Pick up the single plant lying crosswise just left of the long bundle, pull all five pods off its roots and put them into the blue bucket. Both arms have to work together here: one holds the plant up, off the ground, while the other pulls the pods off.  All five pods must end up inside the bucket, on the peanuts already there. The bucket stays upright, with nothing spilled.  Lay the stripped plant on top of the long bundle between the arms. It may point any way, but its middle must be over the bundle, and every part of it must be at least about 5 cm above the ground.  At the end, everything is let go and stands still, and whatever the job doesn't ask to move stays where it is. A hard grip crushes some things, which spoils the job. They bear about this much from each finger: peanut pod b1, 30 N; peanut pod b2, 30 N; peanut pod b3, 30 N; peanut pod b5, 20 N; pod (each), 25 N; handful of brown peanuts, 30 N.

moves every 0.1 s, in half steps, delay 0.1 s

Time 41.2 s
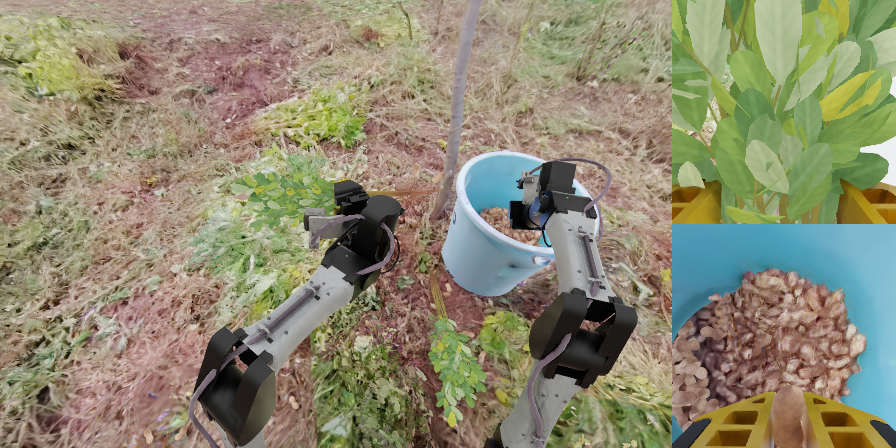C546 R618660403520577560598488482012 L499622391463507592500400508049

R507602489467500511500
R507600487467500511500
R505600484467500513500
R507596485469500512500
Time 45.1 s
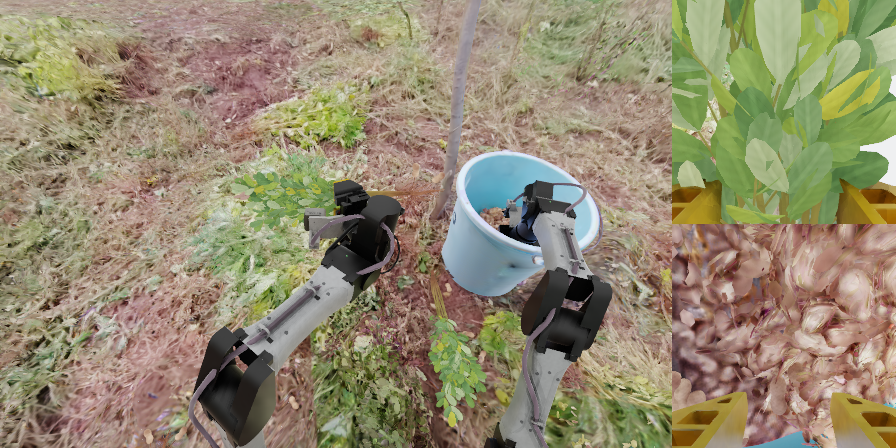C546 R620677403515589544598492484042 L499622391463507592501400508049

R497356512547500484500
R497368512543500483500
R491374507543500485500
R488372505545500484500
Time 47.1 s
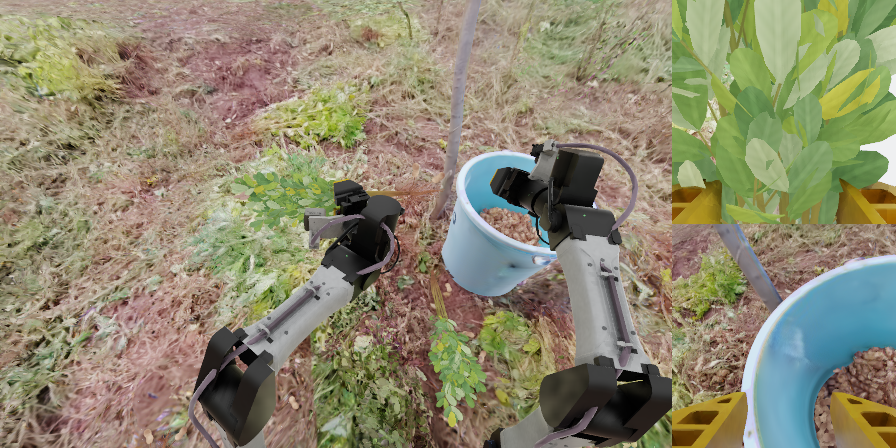C546 R590617395494537593594534492042 L499622391463507592501400508049

R412476447509488541500
R418478451509488539500
R418478449509488541500
R418480447507488543500
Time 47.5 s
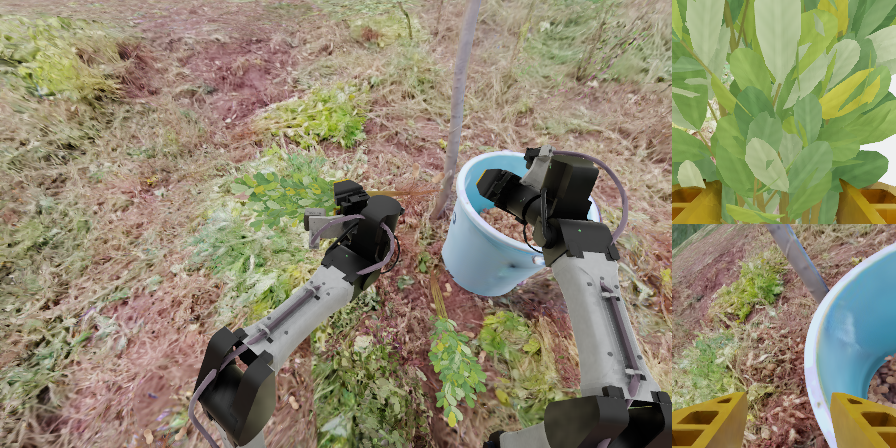C546 R579613389483530594586550500042 L499622391463507592501400508049

R422486450505490539500
R420484451507488541500
R418484451506488545500
R433492460503490538500
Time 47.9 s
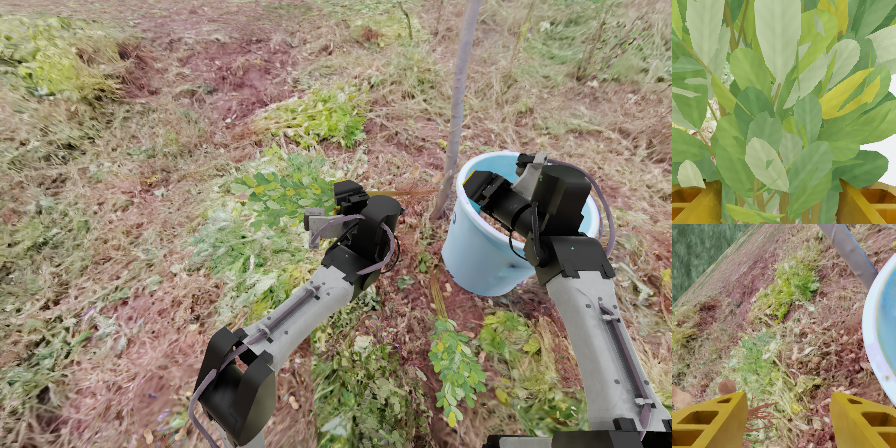C546 R566609383472520594575565508042 L499622391463507592501400508049

R439500487500492530500
R443506513500496524500
R455514516499498516500
R472530530493502511500
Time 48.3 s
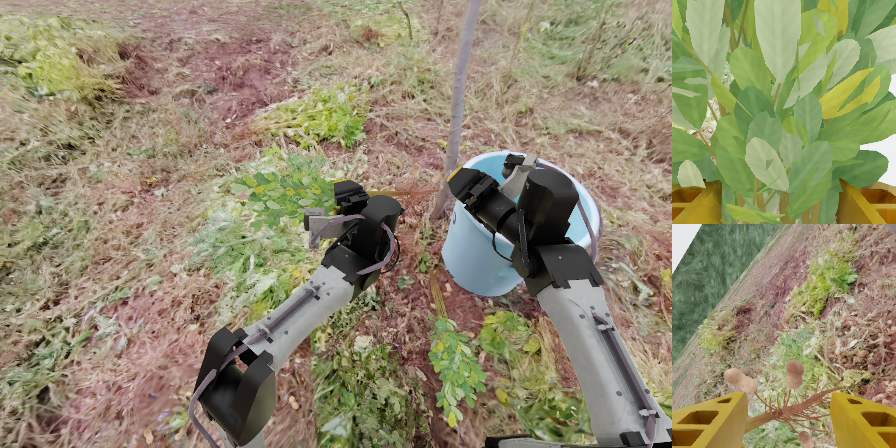C546 R556606383464514592566574515042 L499622391463507592501400508049

R485530535495504508500
R485524537498504504500
R486516527
R488504519
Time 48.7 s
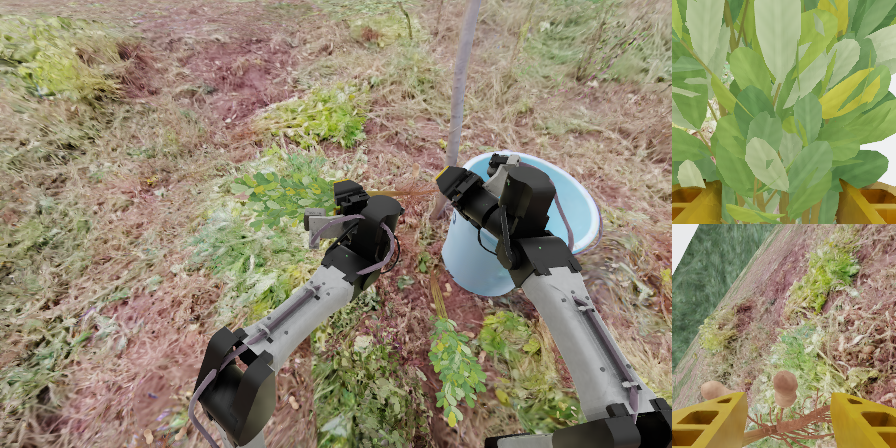C546 R555612390464517592565575511042 L499622391463507592501400508049

R489492513504504502500
R489484511506504502500
R489480511506502504500
R491480511508502505500
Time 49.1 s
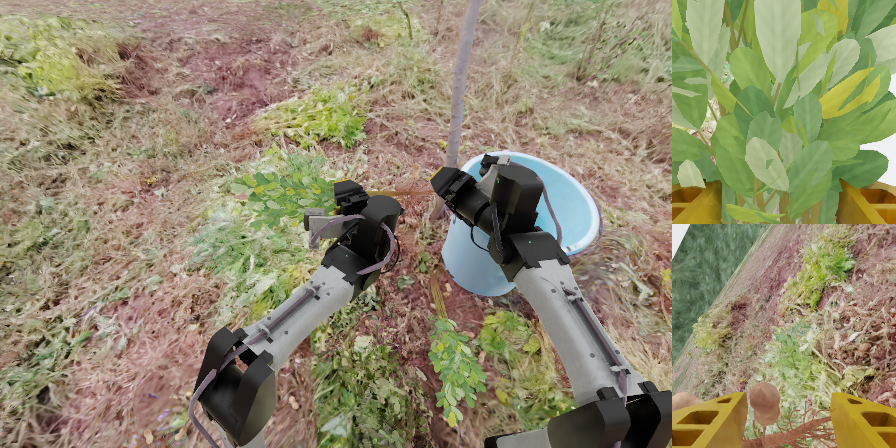C546 R554614393465518592565575510042 L499622391463507592501400508049

R491482511506502502500
R489484507506502502500
R490484501506502502500
R492482497506502502500
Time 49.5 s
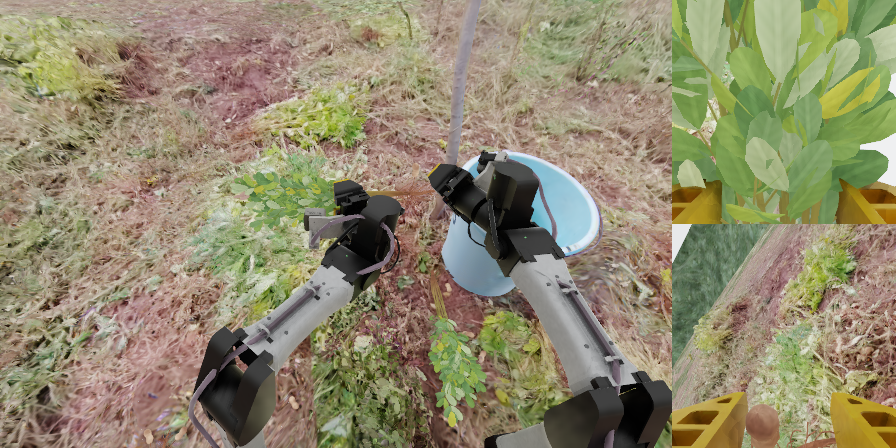C546 R553614395465518592565575510042 L499622391463507592501400508049

R494482496506502502500
R494482496506502502500
R494482496506502502500
R494484496
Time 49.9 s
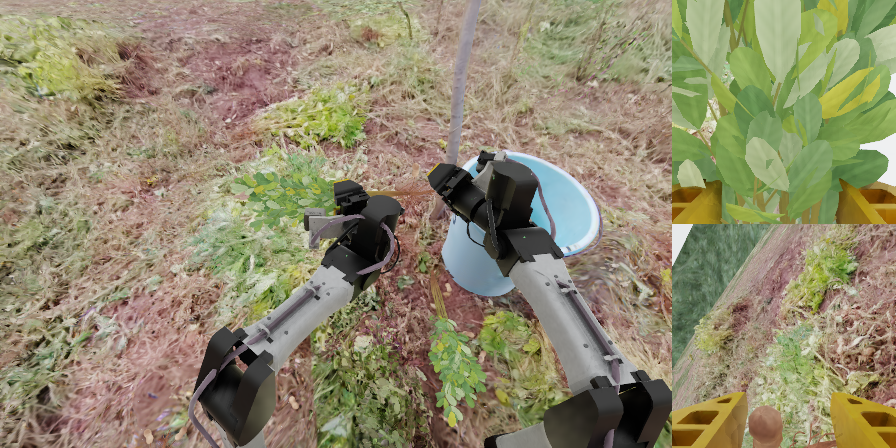C546 R553613395465517592565575511042 L499622391463507592501400508049

R498488496
R500488496
R500490496
R500492496
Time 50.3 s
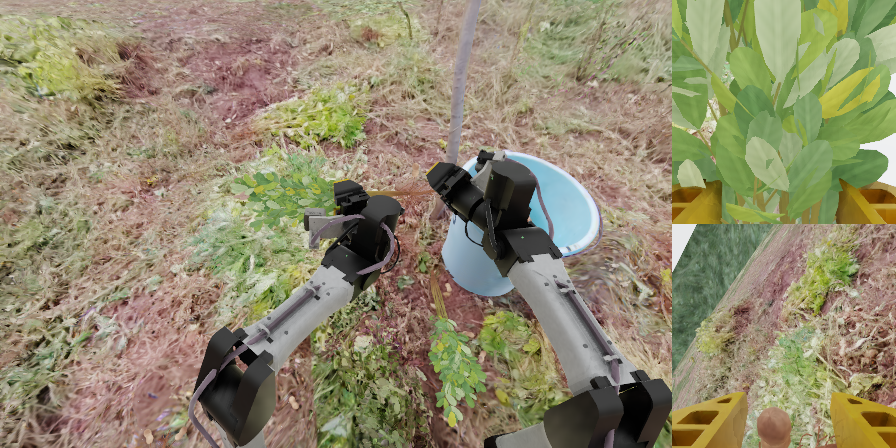C546 R552613395465516592564576511042 L499622391463507592501400508049

R500492496
R500494496
R500494496
R500494496
R500494496
R500496496
R500496496
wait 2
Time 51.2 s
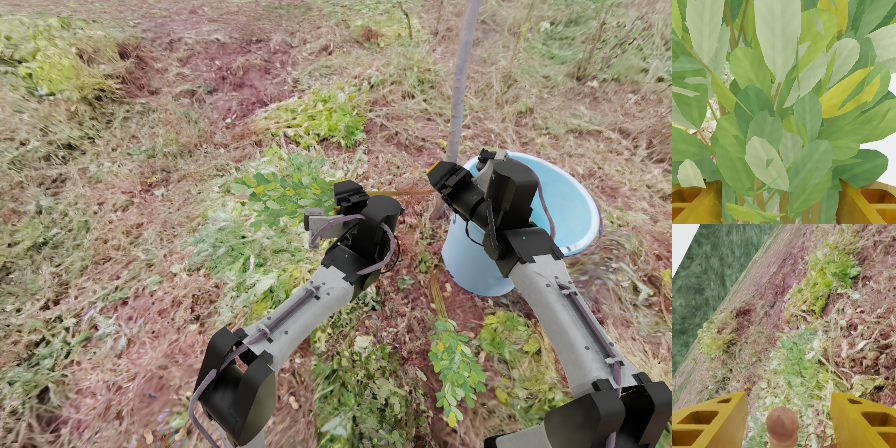C546 R552612394465515593564576512042 L499622391463507592501400508048

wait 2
R500502500500500500495
R498502500500500500495
R498504500500500500494
R500504500498500500494
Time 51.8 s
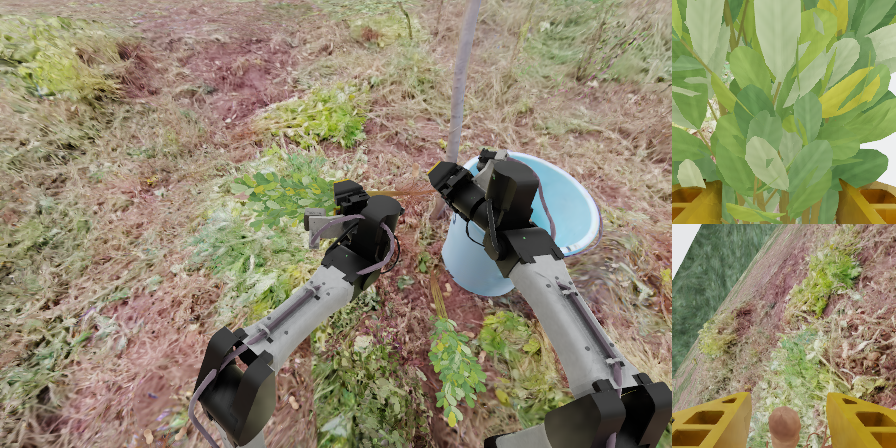C546 R552611394465515593564576512036 L499622391463507592501400508048

R500504500498500500494
R500504500498500500494
R500504500498500500494
R500504500498500500494
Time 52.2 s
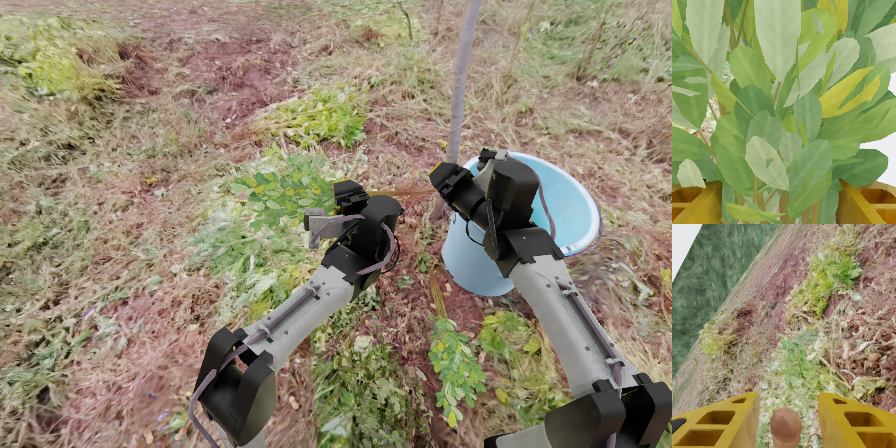C546 R552611394465514593564576512027 L499622391463507592501400508048

R500504500498500500494
R500504500498500500494
R500504500500500500494
R500502502500500500494
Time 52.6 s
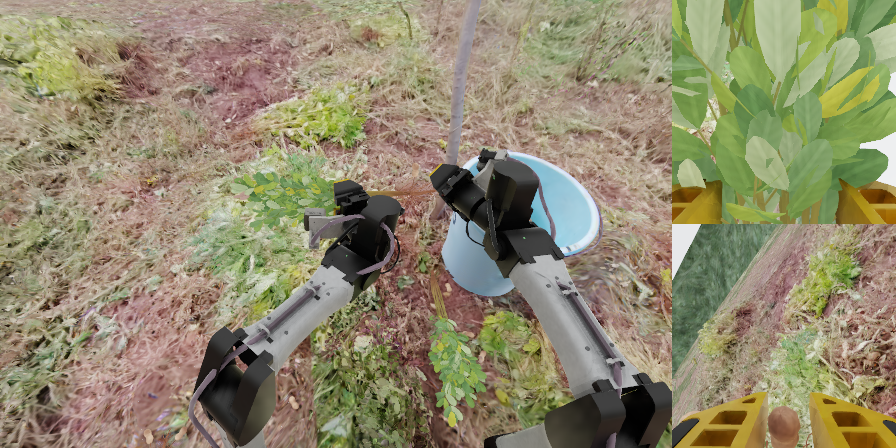C546 R552611394465515593564576512018 L499622391463507592501400508048

R500502502500500500494
R500502500500500500494
hold
hold
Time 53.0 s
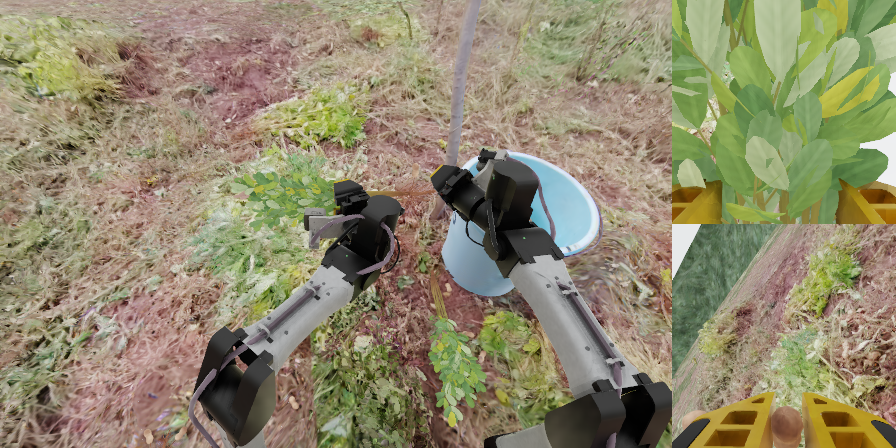C546 R552611394465515593564576512012 L499622391463507592501400508048

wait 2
R504496502
R506490502
R512484503
R516480503
R520476506
R525476508
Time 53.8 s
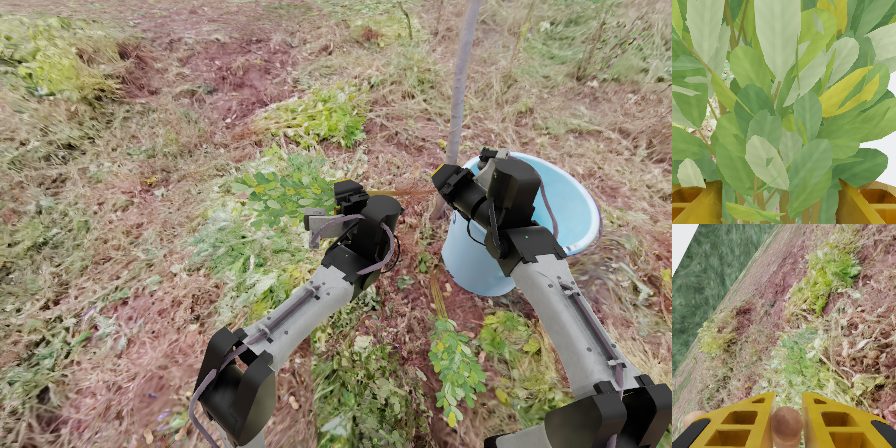C546 R553610394465516592564576511012 L500622391464507593500400507048

R527474510
R529476512 L496504500
R547480516498508494500 L496504500
R563494519491512489500 L498504500
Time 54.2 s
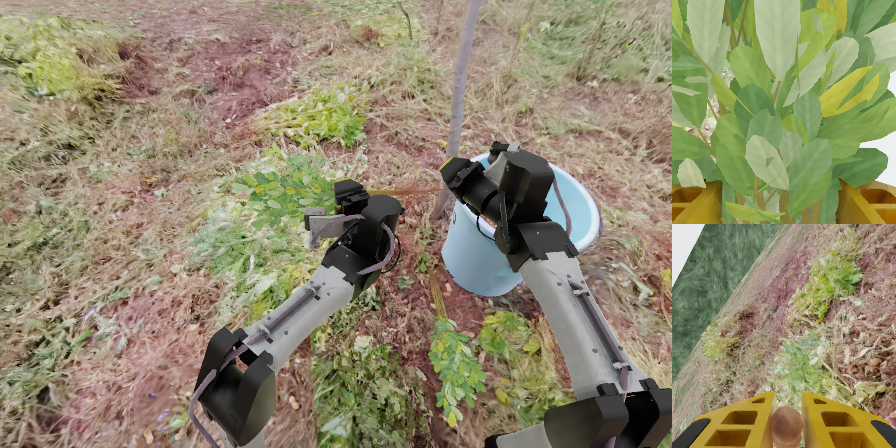C546 R557605393466515593564576511012 L500622391463507593499400507048

R578510530491516483500 L498504502
R583522539492518479500 L498504502
R579534543490518479500 L500504502
R580540547488518479500 L500504500
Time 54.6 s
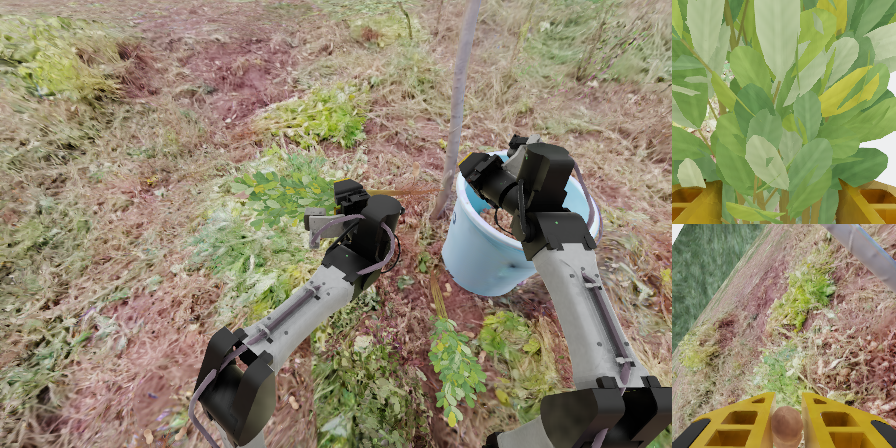C546 R569607397476522595570572501012 L500622391463507593500400507048

R584540547490520477500
R589538545490522477500
R591540543488522477500
R593542544488524477500
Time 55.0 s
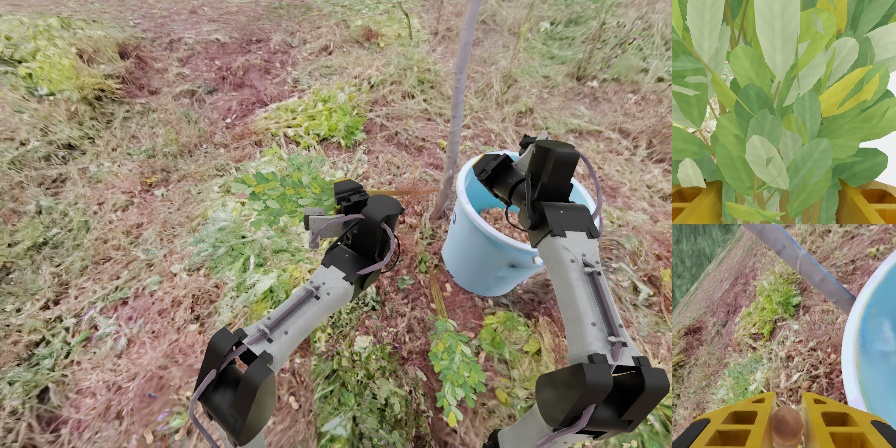C546 R581612402487529595575565490012 L500622391463507592500400507048

R593544544488524475500
R589554541486526475500
R587560537486526473500
R584562533486526475500
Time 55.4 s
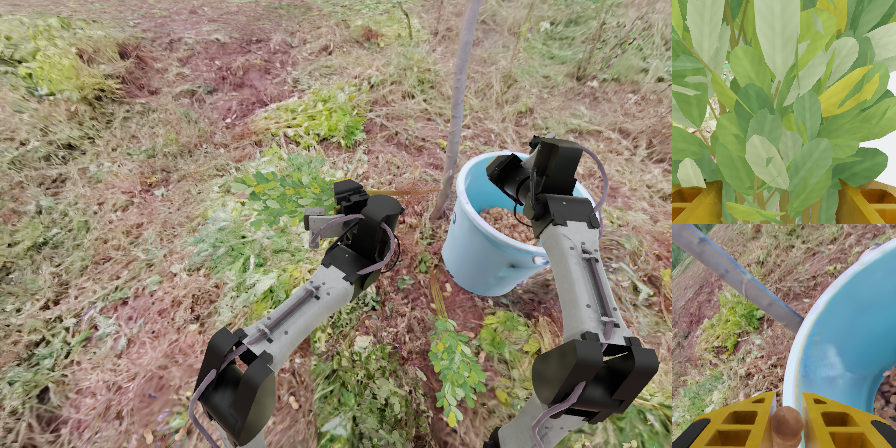C546 R592619408501535594580556478012 L500622391463507592500400507048

R580570529482524476500
R576580526478524480500
R564576523477520484500
R555586516469512491500
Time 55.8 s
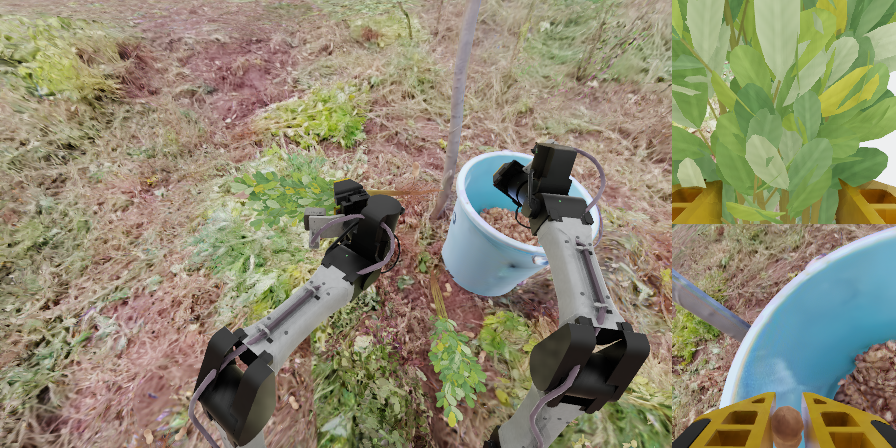C546 R601628411514542590582546466012 L500622391463507592500400507048

R549590510464508497500
R541570509472506500500
R531574509472504500500
R524582504470502502500
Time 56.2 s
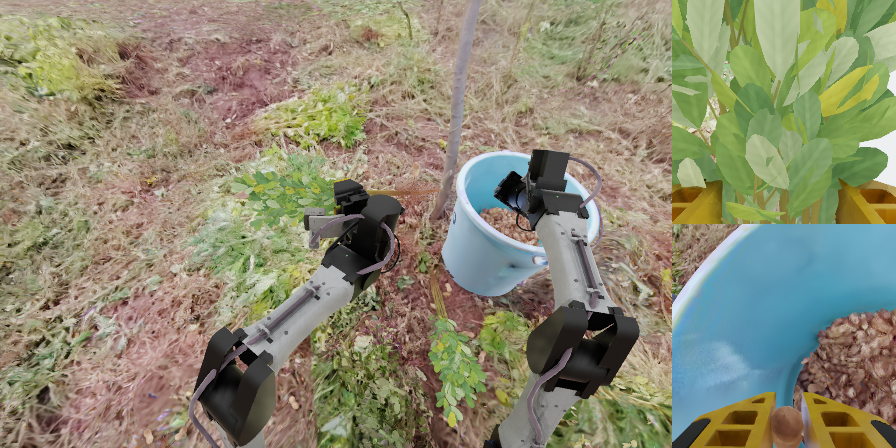C546 R606640411515558580580540456012 L500622391463507592500400507048

R522582502470502502500
R518590499470502504500
R514592497470502504500
R512592495470500504500
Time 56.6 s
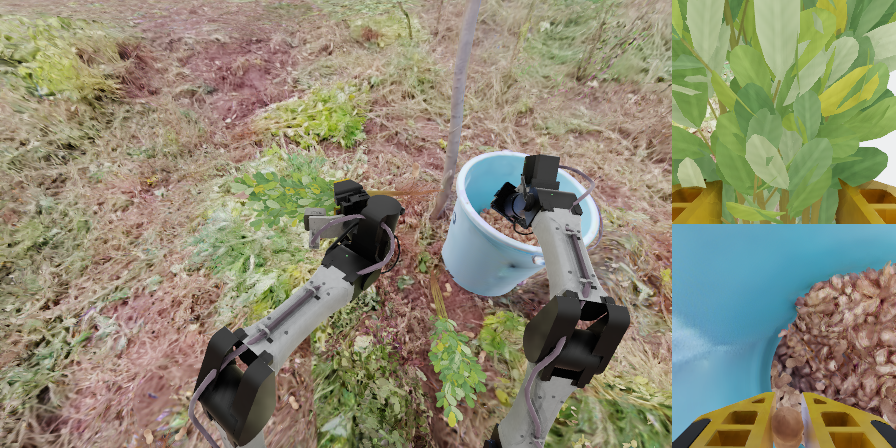C546 R606653409513571569579534450012 L500622391463507592500400508048

R511598493468500503500
R509602493465500505500
R509598493467502505500
R508598495468502503500
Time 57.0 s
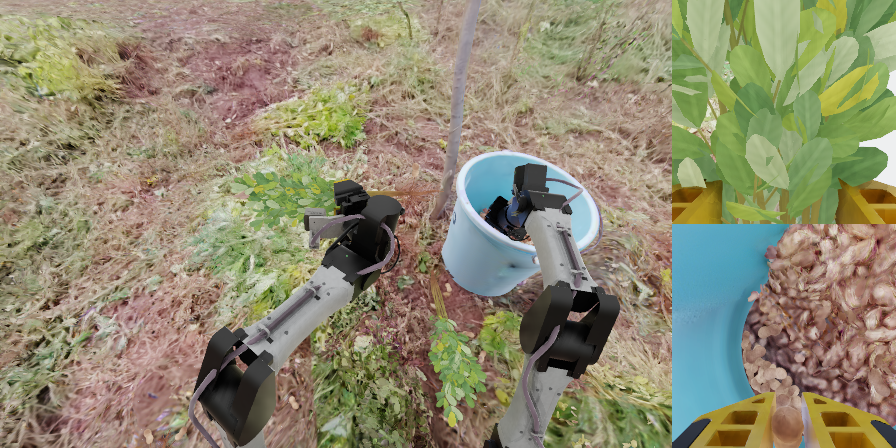C546 R605667406510582556578528444012 L500622391463507592501400508048

R507594493468502503500
R506590495470502504500
R506568498480502502500
R508558499482502503500
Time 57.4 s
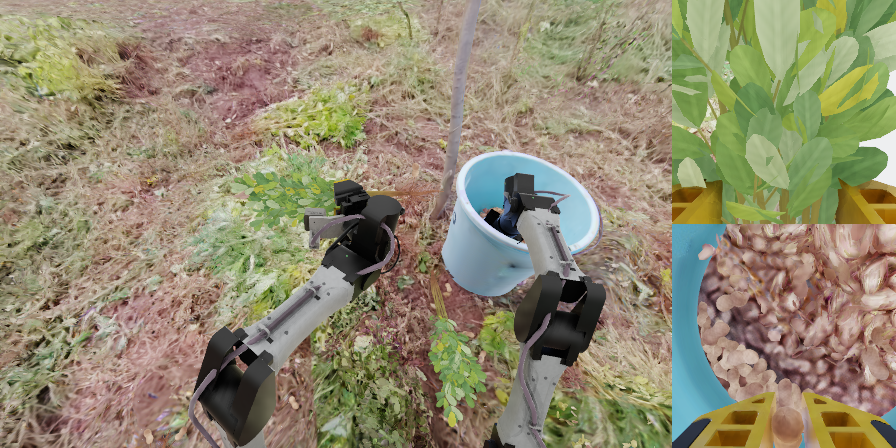C546 R605680405508590542578521441012 L500622391463507592501400508048

R506552496482502501500
R506554496482500503500
R506556496484502501500
R506548498486502501500
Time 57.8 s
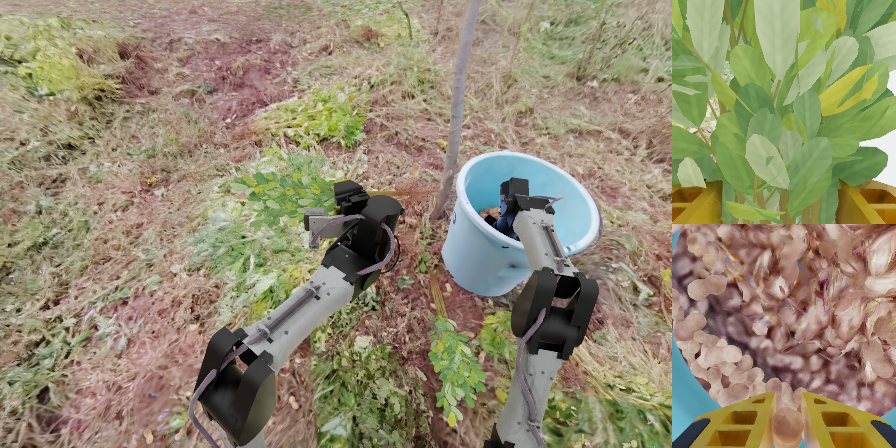C546 R605685404506593536577518439012 L500622391463507592501400508048

R506542498488502501500
R506542496486502501500
R506542496486502501500
R506540498488502501500
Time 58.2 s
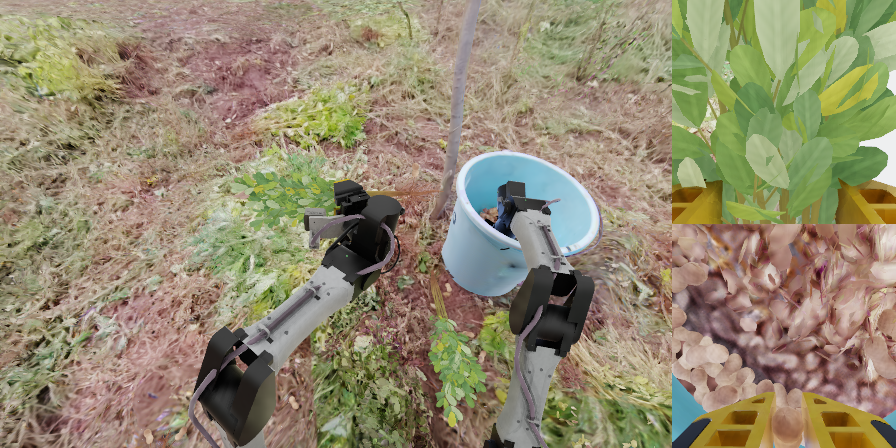C546 R605688403506595532577516438012 L500622391463507592501400508048

R506536498490502499500
R506530498492502499500
R508526499492502499500
R508526499492502499500
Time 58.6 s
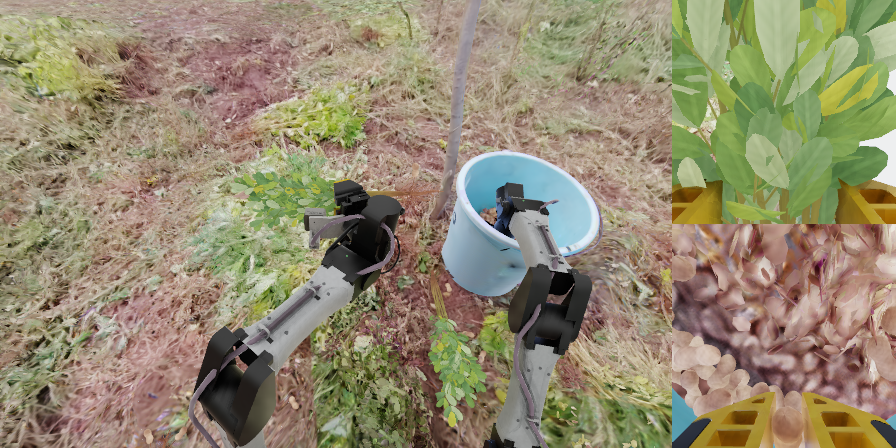C546 R605690403505595531577516438012 L500622391463507592501400508048

R508526501492502499500
R508526501494502500500
R506522498
R504512498
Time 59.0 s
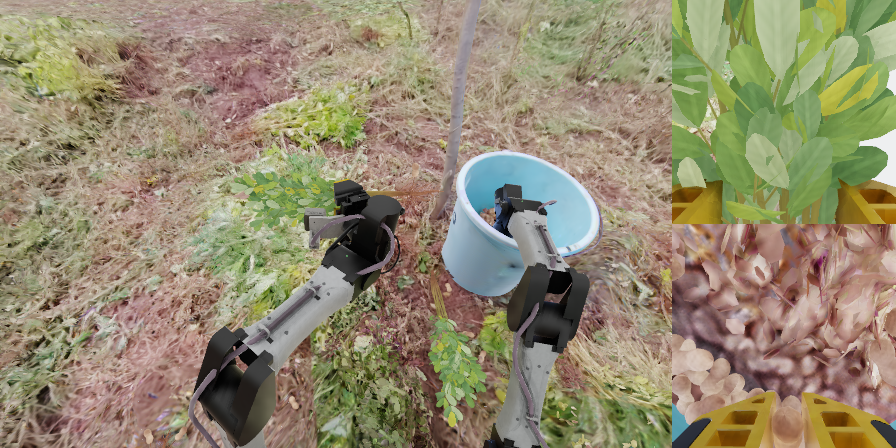C546 R605692403505596528577514438012 L500622391463507592501400508048

R502506498
R502506500
R500506500
hold
